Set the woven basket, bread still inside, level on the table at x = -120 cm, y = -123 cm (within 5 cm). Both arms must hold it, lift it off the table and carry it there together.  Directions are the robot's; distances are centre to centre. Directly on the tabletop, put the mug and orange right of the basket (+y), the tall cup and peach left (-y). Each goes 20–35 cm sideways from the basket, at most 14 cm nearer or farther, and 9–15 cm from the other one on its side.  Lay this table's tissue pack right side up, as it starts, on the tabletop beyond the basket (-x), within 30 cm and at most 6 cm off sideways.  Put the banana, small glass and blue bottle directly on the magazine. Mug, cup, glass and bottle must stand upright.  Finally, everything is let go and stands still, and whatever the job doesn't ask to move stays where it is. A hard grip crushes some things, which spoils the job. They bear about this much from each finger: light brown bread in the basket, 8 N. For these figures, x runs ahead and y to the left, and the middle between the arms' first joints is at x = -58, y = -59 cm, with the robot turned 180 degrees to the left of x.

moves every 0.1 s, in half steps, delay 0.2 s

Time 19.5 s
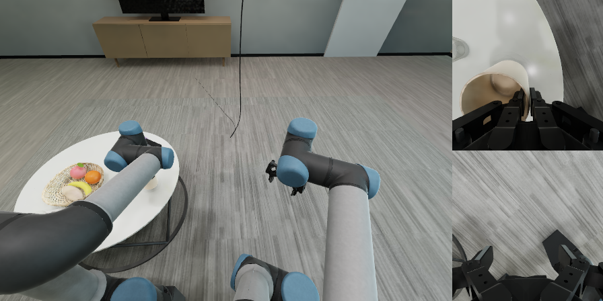C546 R553658355500600499576499435085 L410689392500600499588500453007

L542506525
L526500516
L515498511
L510496507
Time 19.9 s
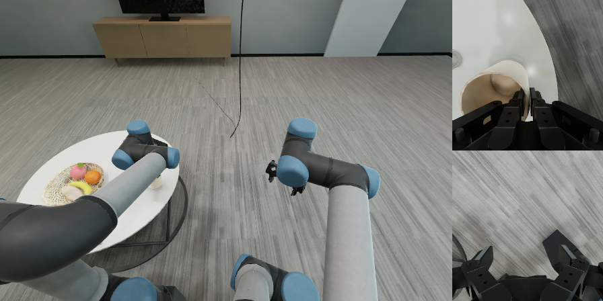C546 R553658355500600499576499435085 L415690395500600499589500453007

L507496505
L505496504
L503498503
hold
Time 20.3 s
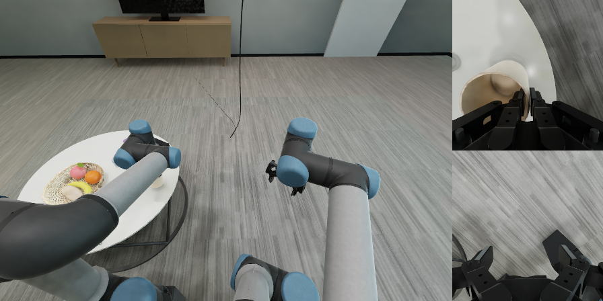C546 R553658355500600499576499435085 L416690395500600499588500453007

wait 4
L498510499
L498518499
L499526497
L499534497
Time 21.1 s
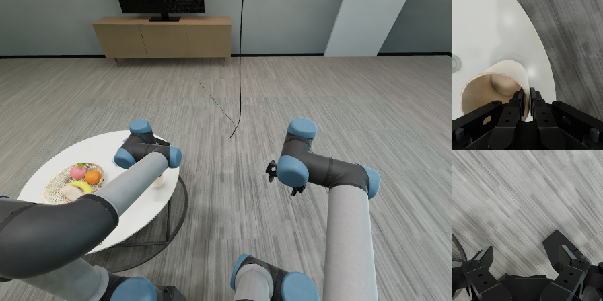C546 R553658355500600499576499435085 L417690396500600500588500453007

L499532497
L499526497
L499520497
L497514497
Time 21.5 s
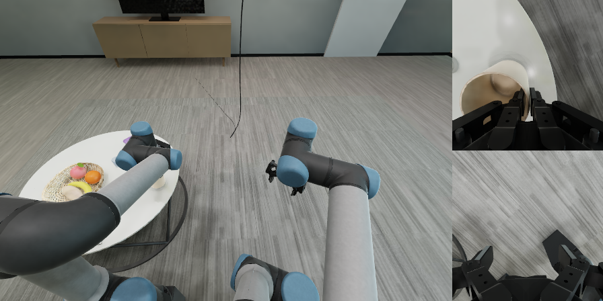C546 R553658355500600499576499435085 L417694396500600500588500453007

L498510495
L498508495
L498508495500500500529
L499506497500500500529
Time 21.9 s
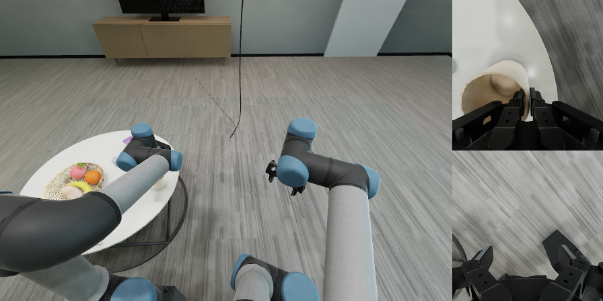C546 R553658355500600499576499435085 L417695396500600500588500453007

L499506497500500500529
L499504497500500500529
L499484497500500500517
L498462499
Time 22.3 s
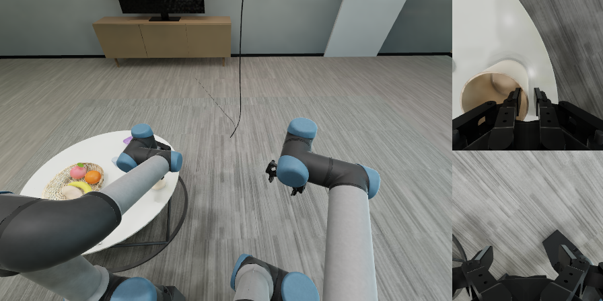C546 R553658355500600499576499435085 L417695396500600500588500453032

L495428502500500500540
L491398507500500500540
L477380518500500500540
L466370529500500500540
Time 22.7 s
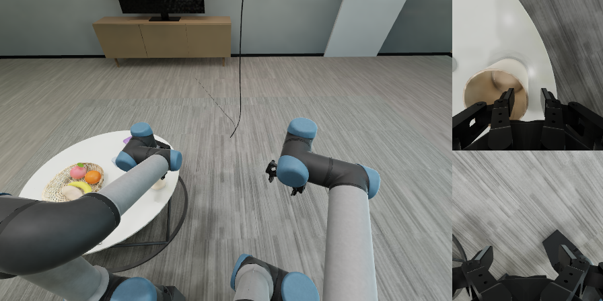C546 R553658355500600499576499435085 L416691396500600500588500453036

L449372541500500500535
L436376551500500500521
L447402542500500500509
L461428529500500500509
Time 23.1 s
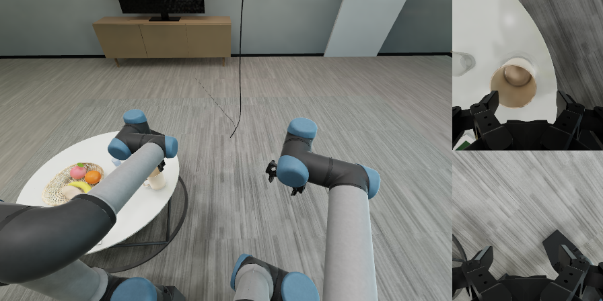C546 R553658355500600499576499435085 L412677399500600500588500453076

L478454516
L488472508
L494484504
L497490503
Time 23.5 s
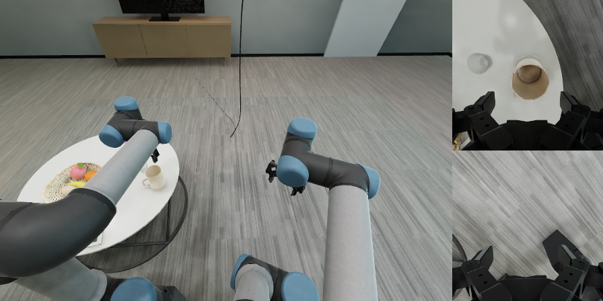C546 R553658355500600499576499435085 L408669403500600500588500453085

L499494502
hold
hold
hold
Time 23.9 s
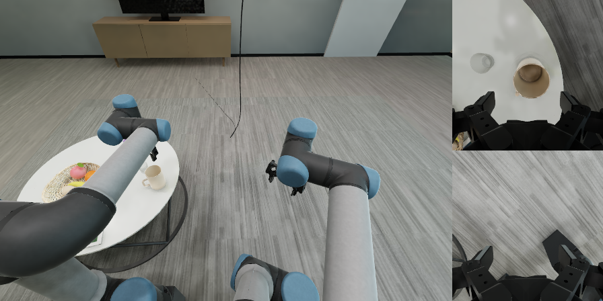C546 R553658355500600499576499435085 L407667403500600500588500453085

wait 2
L489520515500492500500
L457562549500468500500
L413620589500440500500
L371674616502416501500
L385652598502426501500
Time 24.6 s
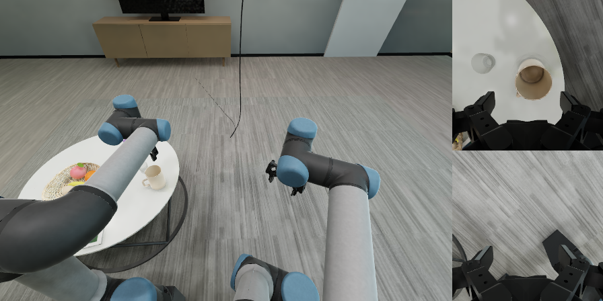C546 R553658355500600499576499435085 L405672406500600499591500459085

L375666592502424501500
L392640568502436501500
L421604546500454500500
L448568530500470500500
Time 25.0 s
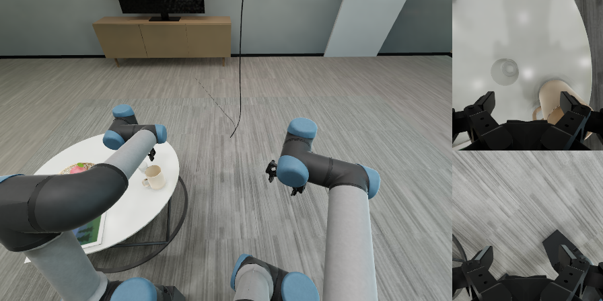C546 R553658355500600499576499435085 L390691419500600500600500491085

L471536516500484500500
L485518509500492500500
L491506505
L497502503
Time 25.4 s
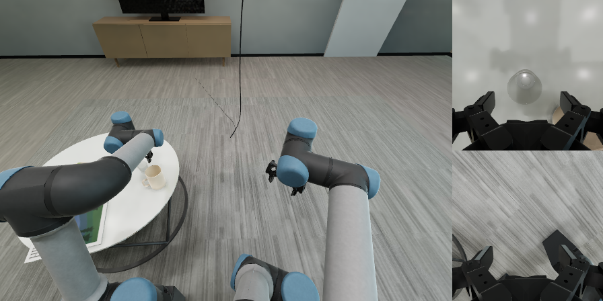C546 R553658355500600499576499435085 L384699422500600499600500503085

hold
hold
L503496499
L503496499
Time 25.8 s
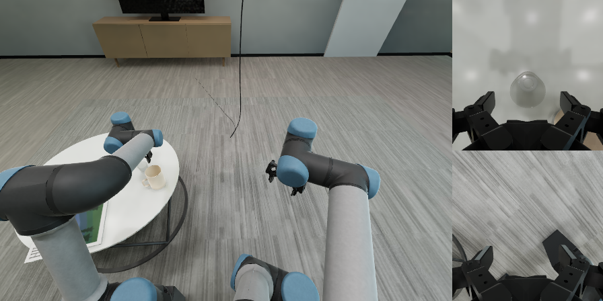C546 R553658355500600499576499435085 L383700422500600499600500504085

L503496499
L503496499
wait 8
L498510499500500500491
L497518501500500500491
L497528501500500500491
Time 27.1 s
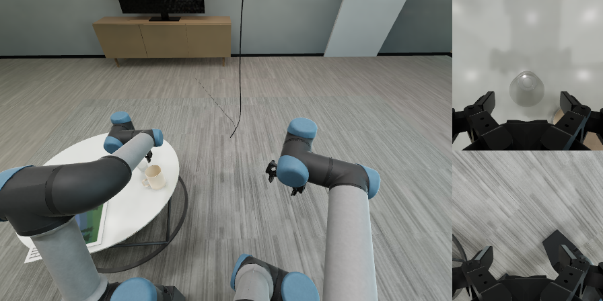C546 R553658355500600499576499435085 L384699422500600500600500504085

L497538501
L498546499
L498550499
L498542499
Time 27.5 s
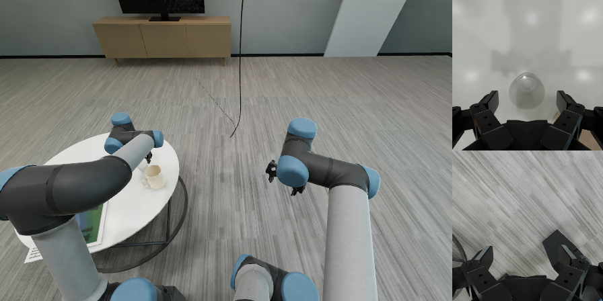C546 R553658355500600499576499435085 L384702423500600500600500503076

L498542499
L498540499
L499536497
L499532497
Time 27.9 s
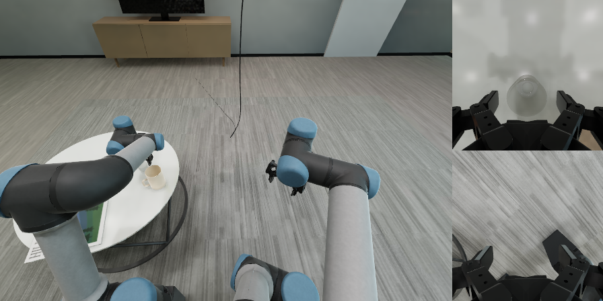C546 R553658355500600499576499435085 L384706423500600500600500503076

L499528497
L499522497
L499518497
L499514497500500500460
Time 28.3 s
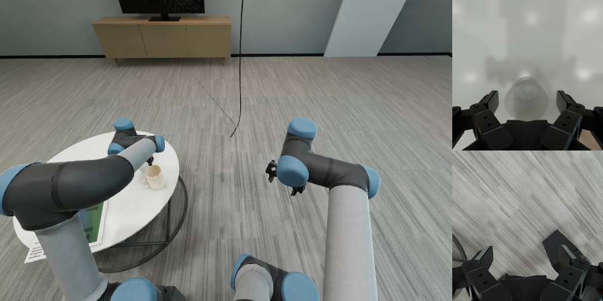C546 R553658355500600499576499435085 L384708423500600500600500503076

L498512499500500500460
L498510499500500500460
L498508499
L498504499498500499460
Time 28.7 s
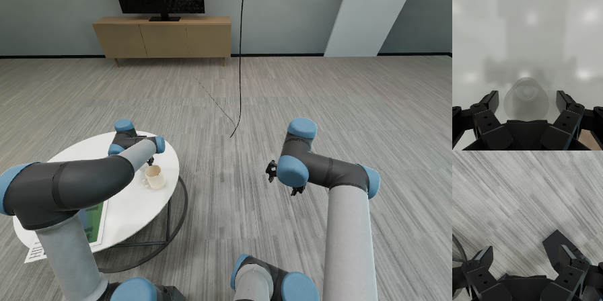C546 R553658355500600499576499435085 L384710423500600500600500503062

L498502499500500500460
L498500499500500500460
L498498499500500500460
L498498499500500500460
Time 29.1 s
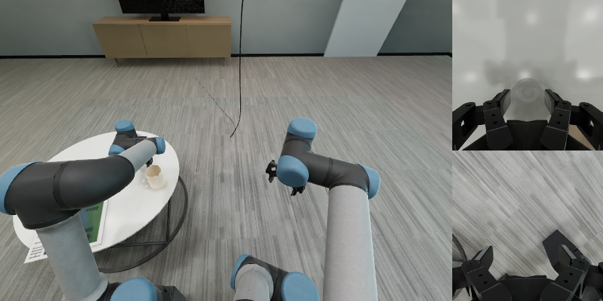C546 R553658355500600499576499435085 L384710423500600500600500503047

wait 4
L500488500
L500478500
L496462489
L490448483
L492446483
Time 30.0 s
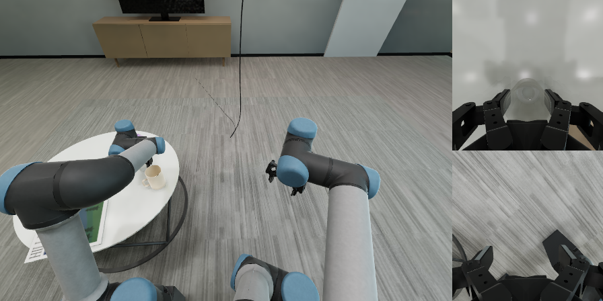C546 R553658355500600499576499435085 L383710422500600500600500503047

L492452488
L496464494
L498472499
L499480502
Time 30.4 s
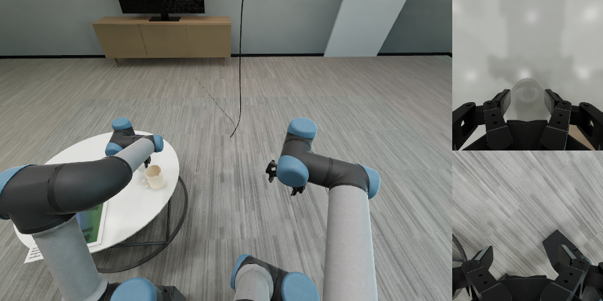C546 R553658355500600499576499435085 L383705420500600499600500503047

L499482502
L498484504
L498486504
L498488504
